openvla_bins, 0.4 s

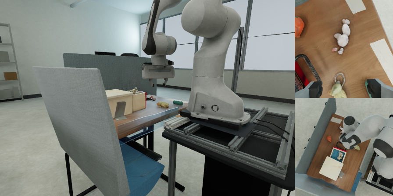R 67 -81 900, 1 99 16, 92 -7 38, 63. Camera 229, 0 -98 -22

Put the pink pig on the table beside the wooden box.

121 133 151 137 143 136 209
